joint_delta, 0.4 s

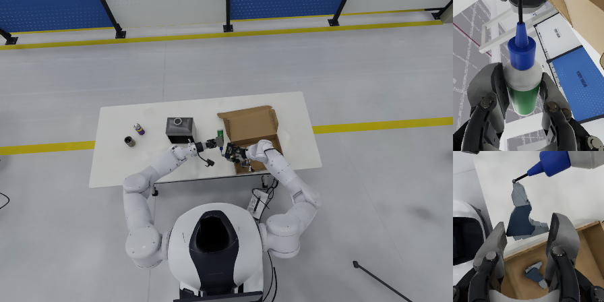R joints -49 -47 46 -93 -35 -40 47, 454 -92 146, 20 71 -67, 96 -28 -1, 48. L joints 18 -67 10 -58 131 38 19, 527 -50 204, 25 -97 -7, 41 17 -90, 36. Camera 2 -45 1335, 38 -3 -93, -8 -100 -1

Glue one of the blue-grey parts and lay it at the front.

R497497498490494529509487 L498496494514494500514486
